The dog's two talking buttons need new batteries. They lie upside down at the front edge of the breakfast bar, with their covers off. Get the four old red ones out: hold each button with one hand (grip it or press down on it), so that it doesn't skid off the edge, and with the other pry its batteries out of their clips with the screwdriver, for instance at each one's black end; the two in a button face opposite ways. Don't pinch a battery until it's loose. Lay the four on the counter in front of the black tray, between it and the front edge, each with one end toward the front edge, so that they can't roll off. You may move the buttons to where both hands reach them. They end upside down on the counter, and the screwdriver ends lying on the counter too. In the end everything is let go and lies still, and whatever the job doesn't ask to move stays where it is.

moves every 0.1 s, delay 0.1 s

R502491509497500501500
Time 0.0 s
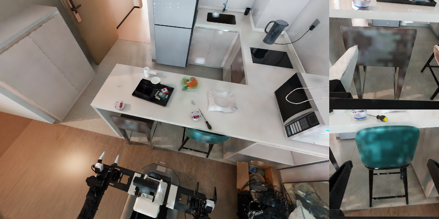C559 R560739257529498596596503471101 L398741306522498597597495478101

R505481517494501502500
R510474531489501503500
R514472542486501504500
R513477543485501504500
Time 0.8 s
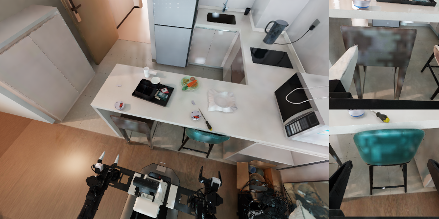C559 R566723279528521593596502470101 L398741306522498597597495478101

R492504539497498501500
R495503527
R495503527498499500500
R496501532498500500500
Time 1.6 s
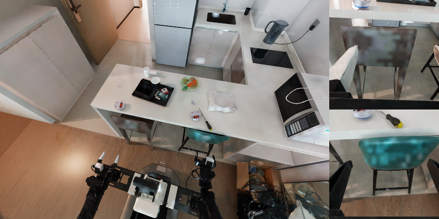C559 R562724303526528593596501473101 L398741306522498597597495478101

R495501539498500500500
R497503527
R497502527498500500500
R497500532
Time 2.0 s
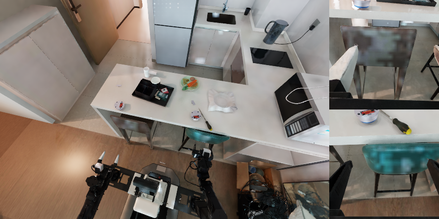C559 R560725315525530592597500474101 L398741306522498597597495478101

R495501538499500501500
R497503527
R497502527498500500500
R496501532
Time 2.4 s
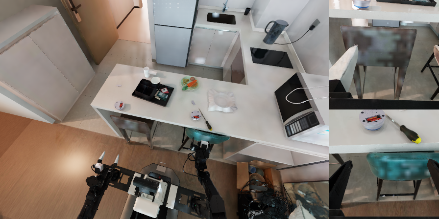C559 R558725327524531592597500475101 L398741306522498597597495478101

R495502538498500500500
R497504526
R498504526498500500500
R497503532
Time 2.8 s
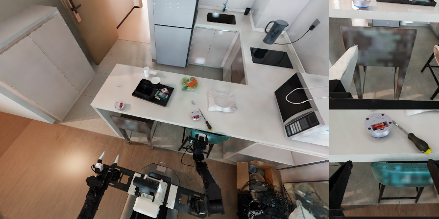C559 R556725338523532592597499476101 L398741306522498597597495478101

R495504539498500501500
R497506527
R501507526
R504508531499500500500
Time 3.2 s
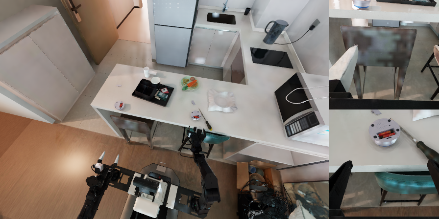C559 R554726350523534591597499476101 L398741306522498597597495478101

R505510538
R505509525
R506511524498500499500
R508511529
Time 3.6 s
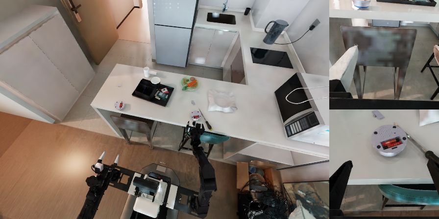C559 R555729361522535591597500477101 L398741306522498597597495478101

R511513534
R509513524
R507513520
R507509519
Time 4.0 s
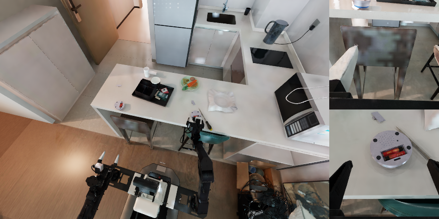C559 R557734372522535591597499477101 L398741306522498597597495478101

R508506518
R507508515
R506506512
R505505510
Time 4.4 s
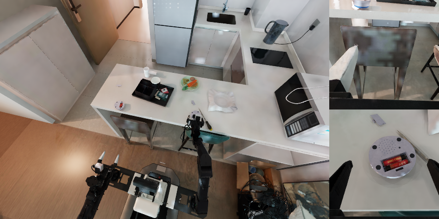C559 R558736378521535591597499477101 L398741306522498597597495478101

R505504508
R505503507
R505503507
R505502505
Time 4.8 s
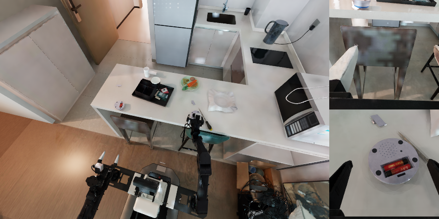C559 R559737381521535591597499477101 L398741306522498597597495478101

R503500502
R502497500501501500500
R502496500
R502497500
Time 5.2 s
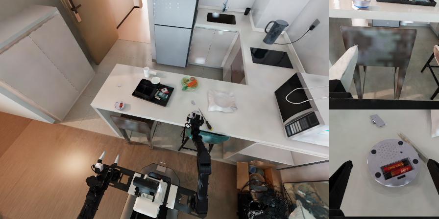C559 R559738382522535591597499477101 L398741306522498597597495478101

R502497500
R503498500
R502497500
R503497500
R503498500
R503498499
R502498499
R502497500
R503498500
R503498500
R503498500
R502498500
R502498500
R503498500
R503498499
R503498499
R503497500
R502498500
R502498500
R503497500
R502497500
R503498499
R503499499
R504504502
R506512503
R508517506
R509519508499500500500
R509515510
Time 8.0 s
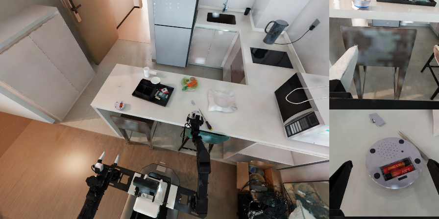C559 R560742384521535591597500477101 L398741306522498597597495478101

R508511509
R506508508
R505505505
R505503505
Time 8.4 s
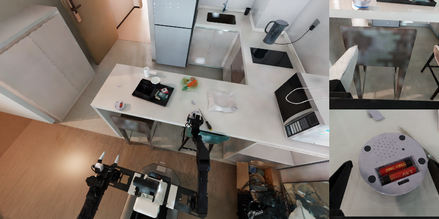C559 R562747386521535591597500478101 L398741306522498597597495478101

R505502506
R505503506
R505504506499501499500
R505503505
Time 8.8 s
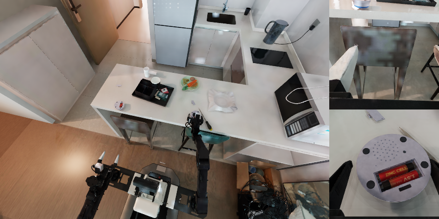C559 R562748389521535591597500478101 L398741306522498597597495478101

R503499502
R502498500
R502497500
R503496500
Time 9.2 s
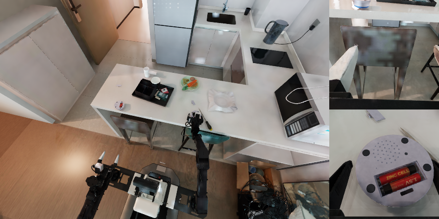C559 R562749390521535591597499478101 L398741306522498597597495478101

R503497500
R503498499
R503497499
R504497500
R503497500
R503497500
R503498499
R504498499
R504497500
R503498500
R503497500
R503498499
R503498499
R503497500
R503498500
R503497500
R504498499
R504498499
R503497500
R503498500
R503497500
R503498499
R503498499
R503497500501501500460
R503498500501501500460
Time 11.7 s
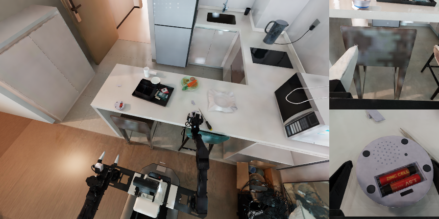C559 R562748390521535591597499478095 L398741306522498597597495478101

R503498499500501500460
R504498499500501500460
R503498499500501500460
R503498500
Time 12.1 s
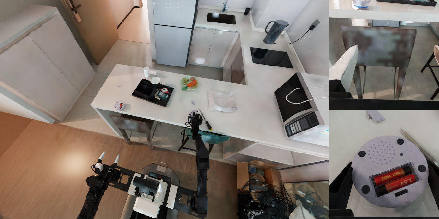C559 R562748390521535591597499478089 L398741306522498597597495478101

R503497500
R499492500501500500490
R494487500
R482484500501497500490
R471481500501495500490
R465482501502495500490
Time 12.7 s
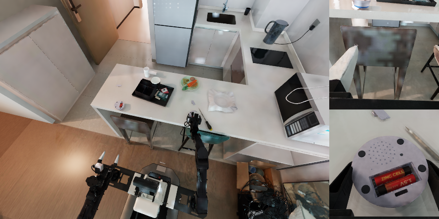C559 R558748389519537591598498480089 L398741306522498597597495478101

R463483502503495500490
R467486501502496500490
R468490501502496501490
R467492501502496501490
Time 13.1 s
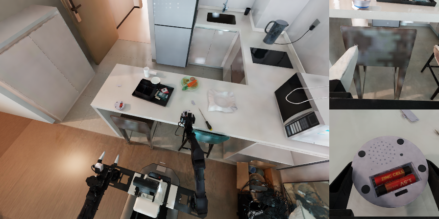C559 R543745390512537592599498488089 L398741306522498597597495478101

R464495501501496500490
R463497502501495500490
R463498502501495501490
R467498501501496501490
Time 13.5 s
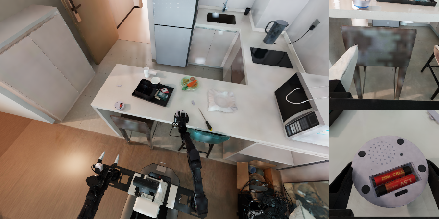C559 R529745390505537593600499495089 L398741306522498597597495478101

R470499501501497500490
R476500502501498500490
R481499502502498501490
R486499502
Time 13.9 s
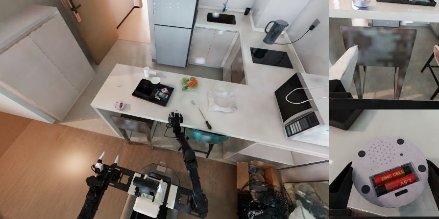C559 R517747390500537593600499500089 L398741306522498597597495478101

R490500502502499500490
R493500501
R496500501
R496500501
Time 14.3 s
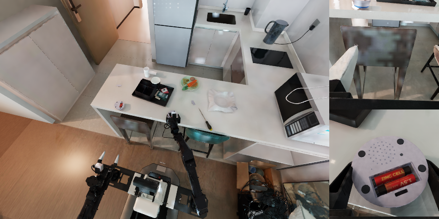C559 R513748390498536593600499502089 L398741306522498597597495478101

R496501501501500501490
R497503501
R500501501
R502498501500500500490
